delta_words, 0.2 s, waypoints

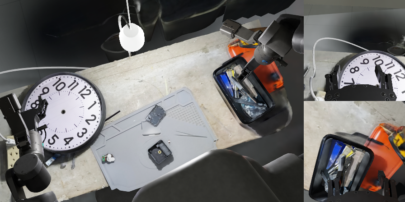R 289 1160 354, -5 100 4, 61 0 79, 72. L -347 1091 227, -28 60 75, 94 0 35, 72. Camera 1243, 0 98 21, 100 0 0

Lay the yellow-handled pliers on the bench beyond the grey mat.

R right 9 up 2 away 25 tipaway 1 ccw 9 tipleft 1 open 1
